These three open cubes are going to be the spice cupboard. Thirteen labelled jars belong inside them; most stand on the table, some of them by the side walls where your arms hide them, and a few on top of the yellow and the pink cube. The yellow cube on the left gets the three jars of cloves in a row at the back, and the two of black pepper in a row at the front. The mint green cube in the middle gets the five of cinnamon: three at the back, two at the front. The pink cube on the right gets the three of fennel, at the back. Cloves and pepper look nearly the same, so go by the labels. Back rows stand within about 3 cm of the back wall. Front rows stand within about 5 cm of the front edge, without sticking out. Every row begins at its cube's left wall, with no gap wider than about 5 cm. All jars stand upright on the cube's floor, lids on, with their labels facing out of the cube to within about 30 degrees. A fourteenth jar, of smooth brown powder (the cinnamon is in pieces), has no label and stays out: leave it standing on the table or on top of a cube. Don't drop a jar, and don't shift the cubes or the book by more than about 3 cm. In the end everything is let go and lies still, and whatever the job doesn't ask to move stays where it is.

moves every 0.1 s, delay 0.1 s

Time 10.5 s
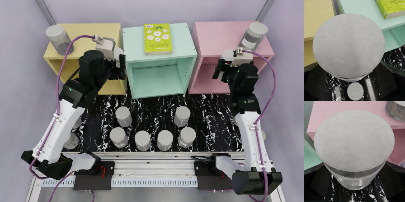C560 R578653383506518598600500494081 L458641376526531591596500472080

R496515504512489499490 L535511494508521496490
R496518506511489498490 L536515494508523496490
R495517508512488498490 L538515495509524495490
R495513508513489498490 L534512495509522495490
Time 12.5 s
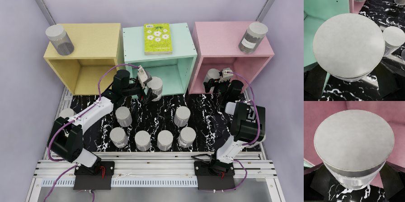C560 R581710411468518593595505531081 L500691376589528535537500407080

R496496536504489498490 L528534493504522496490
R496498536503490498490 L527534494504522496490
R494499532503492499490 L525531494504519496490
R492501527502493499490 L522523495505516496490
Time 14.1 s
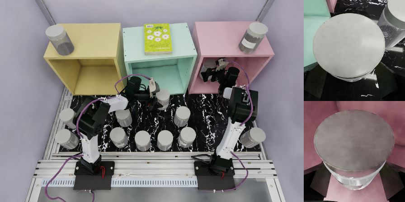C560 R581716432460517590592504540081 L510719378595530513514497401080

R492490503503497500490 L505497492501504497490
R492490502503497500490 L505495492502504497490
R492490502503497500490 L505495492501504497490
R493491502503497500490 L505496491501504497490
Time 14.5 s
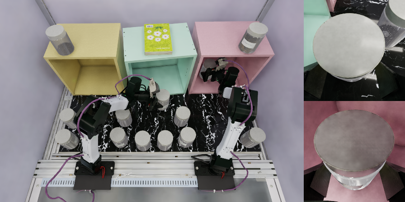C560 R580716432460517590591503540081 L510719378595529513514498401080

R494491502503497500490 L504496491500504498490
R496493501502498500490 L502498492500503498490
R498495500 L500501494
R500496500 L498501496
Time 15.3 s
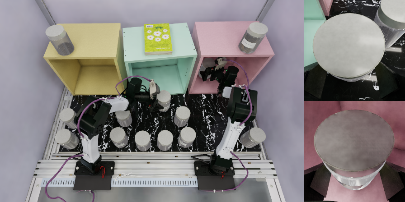C560 R579714433457515589590503543081 L511718375596527509510499401080

L499498501
L499498501
L500498501
L500498501
L499498501
L499498501
L500498501
L500498501
L500498501
L500498501
L500498501
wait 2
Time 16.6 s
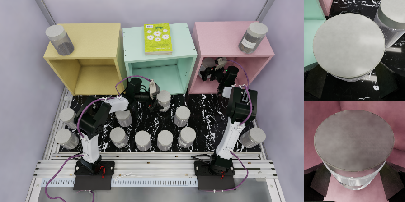C560 R579714433457515589590502543081 L511718375596526509510498401080

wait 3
R497504509 L500506502
R493510517500501500490 L501511502501500500490
R489515526 L500517502
R487523530 L500521502
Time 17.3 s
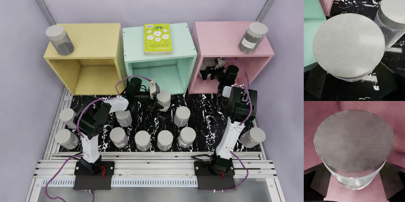C560 R577712436457512589590500544081 L512718376596526510510500401080

R488531526496502501490 L500526501
R491530521496502501490 L500530500
R495524518496503501490 L499531499
R497519516497503501490 L499529499497500502490
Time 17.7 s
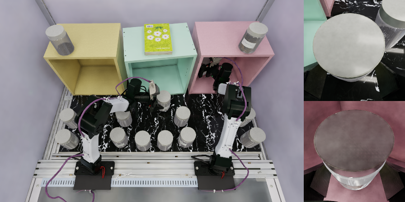C560 R573716442455513589589500545081 L512720376596525510510501401080

R497518514497503501490 L499525499
R497519510496502501490 L500521500
R498523508495502501490 L500519500
R498525507495502502490 L500519500
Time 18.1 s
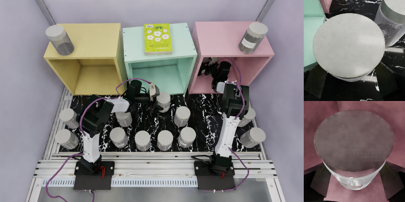C560 R572716446456511589589499545081 L511722376596526510511500401080

R498527507495502502490 L499519500
R497528507495502502490 L499519499
R497524505495502501490 L499518499
R498519504496502501490 L499511499
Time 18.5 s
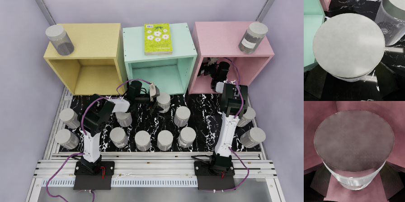C560 R572720447456512589589499545081 L511726376596527510511498401080

R499515504496502501490 L500503500
R500514504496502501490
R500514504496502501490
R500516503496502501490
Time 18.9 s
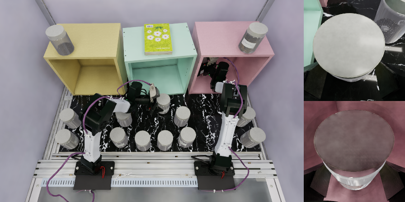C560 R571719447456512589589499545081 L511727376596527510511498401080

R500517501496502501490
R499516500496501502490
R499510499497501501490
R500502500
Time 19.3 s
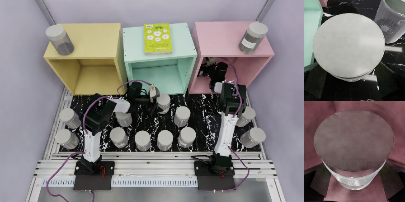C560 R571724448457515589590501543081 L511727376596527510511498401080

hold
hold
R500499499500500501514 L500500500500500500514
R500499499500500500507 L500500500500500500507
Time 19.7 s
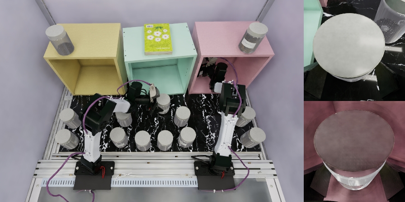C560 R571724448457515589590501543081 L511727376596527510511498401080

R500499499500500500507 L500500500500500500507
hold
L499502498
L499502498
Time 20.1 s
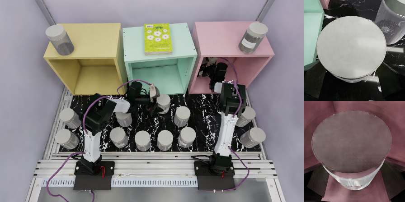C560 R571724448457515589590502543086 L512726376596526510511500401086

L499502498
R505498498 L491498495497501502500
R510497497501499500500 L484494491496502502500
R513495488 L474483490496503502500
R514492480502498500500 L467469489498503501500
R512492479 L473468493
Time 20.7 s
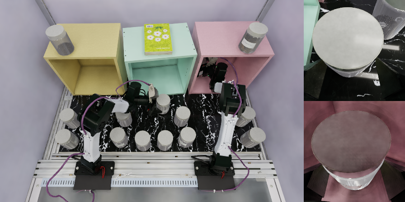C560 R572724447457515589590502543086 L508726374595529508510495401086

R516488470 L475467493501501499500
R518482466503498499500 L476472491499501500500
R516483467503498499500 L479482491
R515481467503499498500 L474476489498496500500
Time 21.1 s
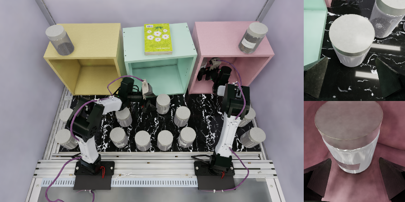C560 R577723438458516589591504542086 L500716374595528510512497401086

R512483468503499498500 L473471485499492500500
R507489469 L476474482498491500500
R503489463 L475470482499488500500
R501487459502499498500 L473472483498486501500
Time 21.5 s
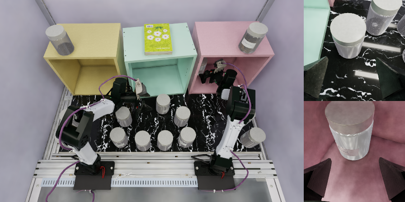C560 R580719431459515590591503541086 L493707370595527517518498402086

R498488454501500498500 L470480479495485502500
R496485452501501498500 L468479481495485502500
R495484453 L468480484495485502500
R495488451500502498500 L466483485494486502500
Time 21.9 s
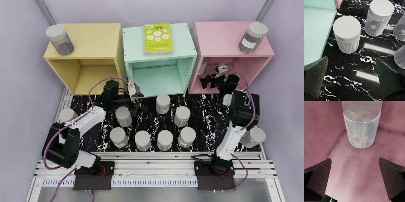C560 R578716417459516590591504541086 L485698363592527529530499405086

R499493462 L473491488493489502500
R498496462498504498500 L473492491493490502500
R497499460496505499500 L472492492493490502500
R494503451494506499500 L467488493494489502500
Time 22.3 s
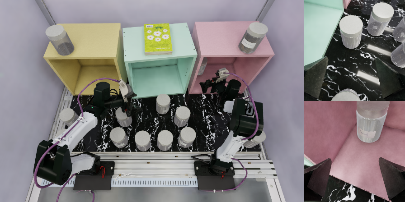C560 R576711406461515591592503539086 L477693361589528537539497408086

R496503461495505499500 L473488494496491501500
R494505462493507499500 L473483497497492501500
R490510460490508500500 L473481500497492501500
R486515450487509501500 L468476502498491500500
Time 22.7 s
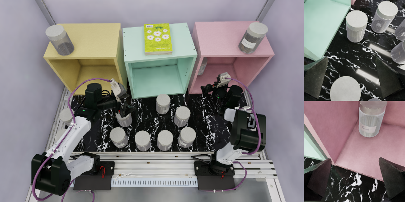C560 R574707396467516593594501534086 L469690359584530544548494412086

R490515459489507501500 L476474501501493500500
R493513461489510500500 L476470500502495500500
R493517460486512500500 L475469500502495500500
R488520451484515500500 L469467503502493500500
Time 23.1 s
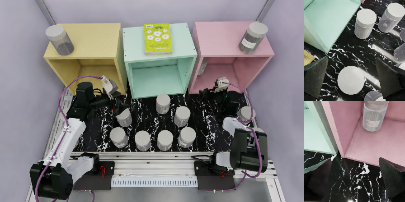C560 R570703386473519594596501527086 L460683361580530552556494417086

R485512451487515499500 L466466503502492500500
R486510454488517499500 L468466501502493500500
R488515457487518498500 L468466501502494499500
R498526468485516498500 L479475499501497499500
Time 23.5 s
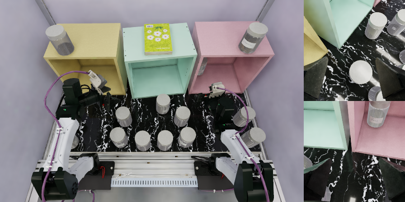C560 R560694373480518596598501520086 L448675363573529562566495425086

R499526471486516498500 L478475499501497500500
R497522475488518498500 L476475500500496500500
R490513474491517498500 L471471503501494500500
R482504475494517499500 L465469506501492500500
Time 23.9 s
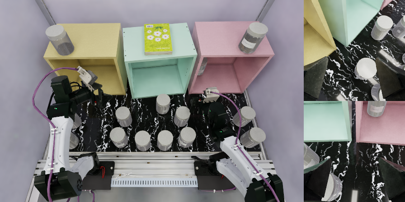C560 R555697366488525596599501512086 L441669364569528567571496429086

R487499479496521499500 L467471505500493499500
R489498482496522499500 L468472504500494499500
R486502482496522498500 L469473504500494499500
R486505483495523496500 L471474503500494499500
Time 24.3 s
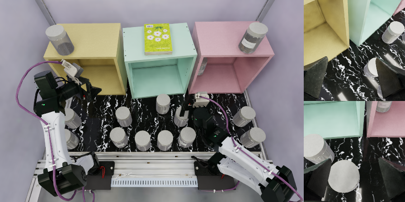C560 R542692358496526596600504503086 L427660368559528576579497439086

R482508482495522495500 L470473503500494499500
R492508486497519494500 L479479502500496500500
R492510487497517494500 L477479503499496500500
R491509487497516495500 L475478503499495499500
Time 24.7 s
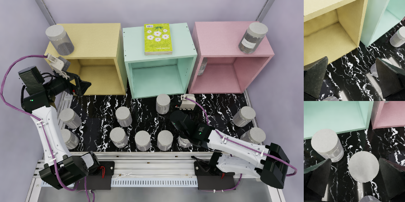C560 R531694353507531595600502492086 L418654369553528580584497446086

R482508486496514495500 L469474505500493499500
R479512486496513494500 L464473505500491499500
R486516486496514494500 L466473505500492499500
R491515487497514493500 L468473505499492499500
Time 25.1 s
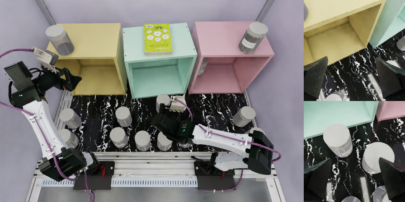C560 R518695350513536592599503484086 L406647372544528585589497455086

R490515488497514493500 L467474506499492499500
R489515489498513493500 L467475507499491498500
R489514491499512493500 L467476506499491498500
R487517493500510493500 L465477509499490499500
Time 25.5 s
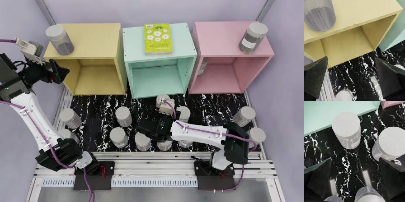C560 R508699347521541589596506474086 L395639375536527589593498463086

R486519495500508492500 L466478511499490499500
R489517497500506492500 L471482510498490499500
R495519503500504492500 L477488512498491498500
R502518507500502491500 L483492512498493498500
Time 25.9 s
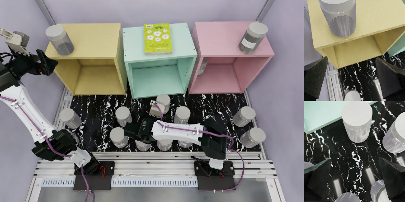C560 R499704346526542587595507468086 L386633379528526592596500471086

R504517510500501492500 L486493513499494499500
R503515511500501492500 L489494511500495500500
R507515511499501491500 L494496510500496500500
R513514512499501489500 L498496508
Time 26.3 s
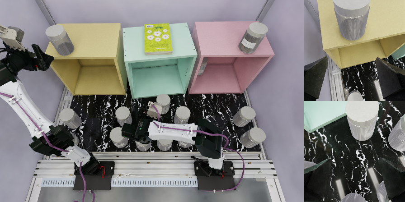C560 R497707347526542587594509468086 L382632382524528593597498476086

R516512511499501489500 L500495510
R518512510499501488500 L500495510501500501500
R520514508498500487500 L499496511
R522516508498500486500 L499496511
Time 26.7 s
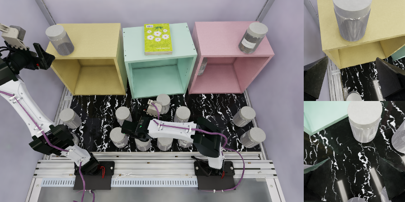C560 R496707350526542587594511467086 L382632384524528593597498476086

R523516506498500486500 L500496509
R522513504498500487500 L500494506
R520511502498500487500 L499493504503500502500
R519509501498500487500 L498493504503500502500
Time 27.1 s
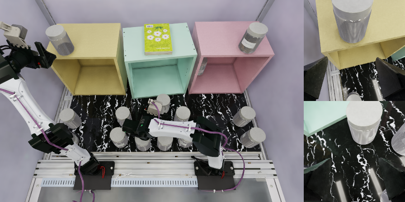C560 R497709352527542587594509467086 L383633386525529593597497475086

R520509501498500488500 L498493503
R520509501498501488500 L499494503
R518508501499501489500 L499495502
R513504500499500492500 L499495502
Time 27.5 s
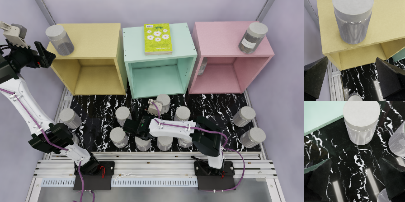C560 R500710352529542586594504467086 L383632386524527593597498475086

R508503499500500493500 L499496501
R506502500501500495500 L500498501
R502500501501500497500
hold
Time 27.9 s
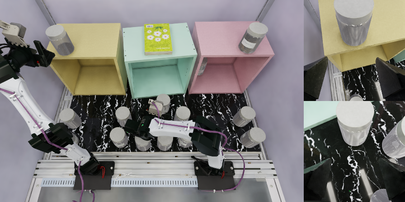C560 R502711352531541586594498467086 L382631387524526593597500475086

hold
R498499501
R498499500
R498499500
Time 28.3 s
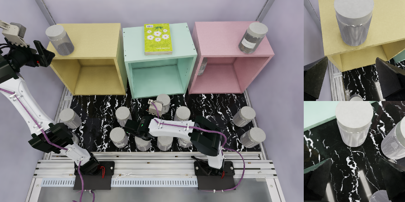C560 R502711352531540586594497467086 L382631387524526593597500475086

R498499500
R498499500
R498499500
R498499500
R498499500
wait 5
R498503507501499502500 L501502508500499500500
R497506514501499503500 L501503515500498500500
R499511521501498503500 L503506524
R505516526 L502509530
R509519528 L501513536499497499500
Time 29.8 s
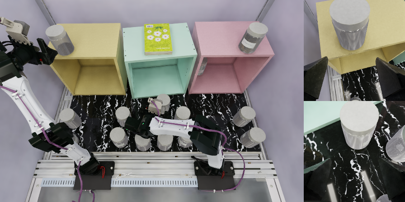C560 R502714357531540586594499467086 L385631391525526593597500474086

R508517530 L501516539499497499500
R506516530501498503500 L501514538500497500500
R505515528500497503500 L501510533500497501500
R502512521500497503500 L498506525501497501500
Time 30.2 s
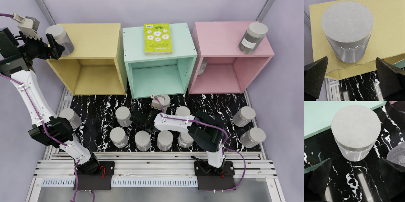C560 R507719366533538586594497466086 L388636402526527593596498474086

R501512517499496503500 L497504520501497501500
R499513513498496503500 L496499516502497501500
R501515511498497503500 L498495514503497502500
R501514510497497503500 L499494513503498502500
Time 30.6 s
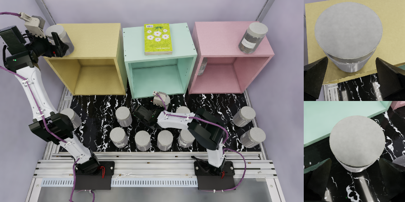C560 R508720371532537587594498466086 L389640407525529592597496475086

R502516507497497502500 L498493512503498502500
R502517504496497502500 L498492511503499502500
R502518503496498501500 L497492510503499502500
R503517503496498501500 L499492509503499502500
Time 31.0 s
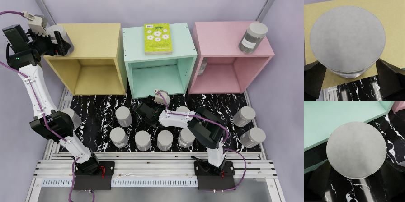C560 R510722374533537587594498466086 L390641410525529592597497475086

R503516502496498501500 L499493507503499502500
R502514501496498502500 L498492505503499502500
R500512499497498503500 L497491504504499502500
R499512497497497502500 L497491504503499502500
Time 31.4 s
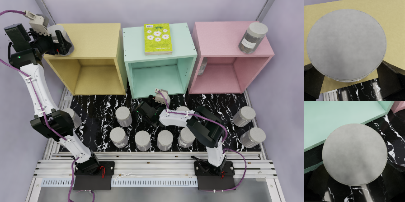C560 R511723375534537587594497465086 L390641411525529592597497474086

R499512497497497502500 L497491504503499502500
R499512496496497502500 L497492503503499501500
R498511497496497502500 L497493502
R499509497497498502500 L498495501
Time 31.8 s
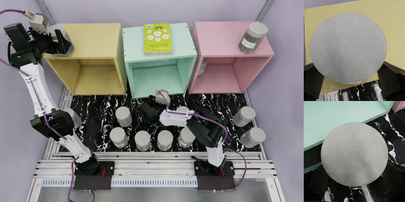C560 R511724375533538586594497466086 L390640412525528593597498475086

R499506499 L498496500
R499503500 L499497500
L499498499
L499498499
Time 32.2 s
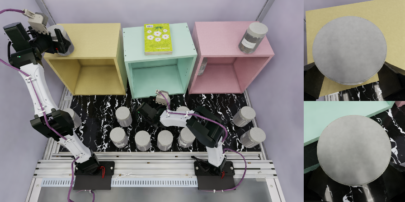C560 R510726374531540586594498467086 L390640412524527593597498475086

hold
hold
R501499500500500500463 L500499499500500501463
R501499500500500500463 L501499499500500501463
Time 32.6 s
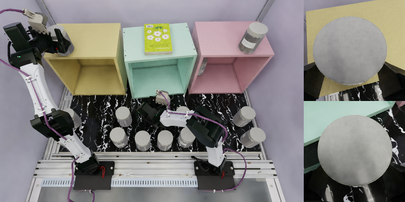C560 R510726375531540586594498467081 L389639412524527593597498475080

R501499500500500500470 L500499499500500500470
R501499500500500500470 L500499499500500500470
R501499500500500500470 L500499499500500500470
R505490497498501497490 L502498497498500500490
R510480493497501495490 L503496495496500499490
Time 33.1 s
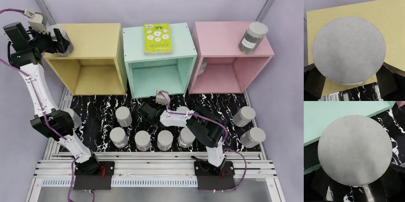C560 R510726375531540586594498467081 L389639412524527593597498476080

R513466492496503494490 L502493495497500499490
R515452491497505495490 L501494495496501498490
R512445493499506497490 L500500496496501498490
R508435497503509502490 L500500496496501498490
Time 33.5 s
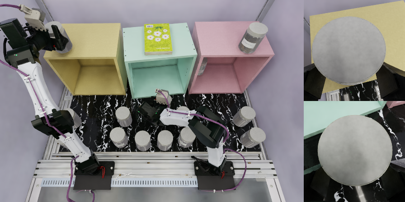C560 R514722372536544582593487466081 L390633411524526594597500476080

R508430498505512504490 L501502495497501498490
R509429498507514505490 L500499494
R516430496507515503490 L500497491499501499490
R524434493506515500490 L499495488
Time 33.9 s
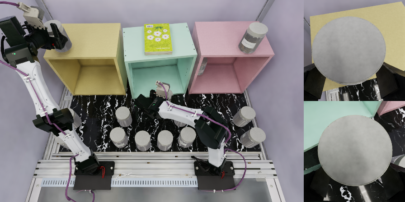C560 R513706372541545579590492458081 L390631410523527593597499476080

R530437491505515497490 L500497486500501500490
R527451493505512496490 L501497487
R530454494507511495490 L505494480
R533456494508511495490 L507488473502502501490
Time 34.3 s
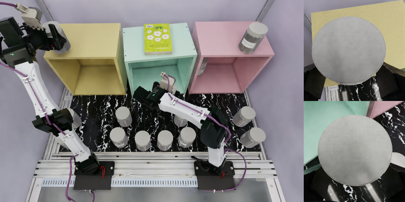C560 R518693370548546574585495448081 L389633408523529593597497477080

R532455496509510495490 L507486470503502501490
R538453497512510496490 L508483465504501502490
R545456495514509496490 L510485462504501502490
R545460494513507496490 L510489466503501502490
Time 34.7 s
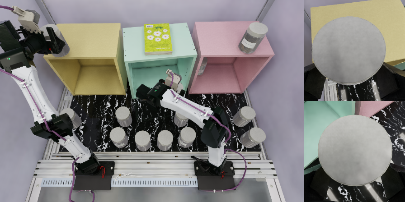C560 R525688369556544570580494440081 L391631399522529593598496478080

R551462491515506495490 L509491467504501502490
R553466490516505494490 L508494469504500502490
R551473491516504493490 L507500472503500502490
R549479494516503493490 L507502475503499502490
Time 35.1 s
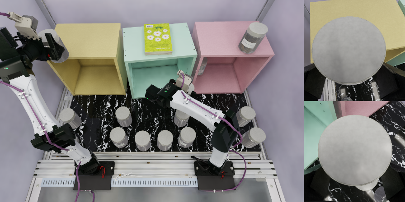C560 R540685365561539568576494435081 L393629388520529594598496480080

R547481498517502493490 L506502479504499503490
R546483499517501491490 L505506482503498502490
R546484500516501490490 L503510485503496502490
R544484501516501488490 L502513488504495503490
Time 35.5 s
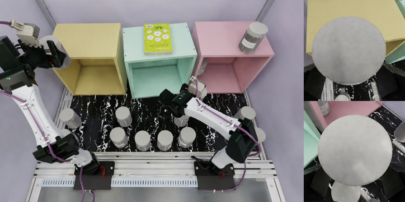C560 R554687362565532569574495433081 L396630382519527594598498481080

R534483503514501489490 L501512492503495502490
R530483504514501490490 L503517493504494502490
R526483506514501491490 L504522495505492502490
R527485505515502493490 L509535495504491501490
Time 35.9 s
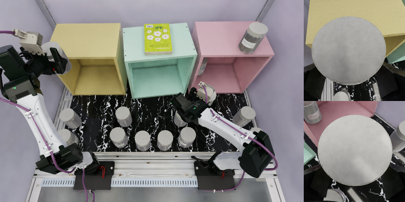C560 R565690361565524572575493435081 L397636378513527596599500487080

R526483505516503494490 L511538495504490501490
R516478506515503496490 L505523499505492502490
R513478506515503498490 L503524502505491502490
R512480506514503499490 L502527505505491501490
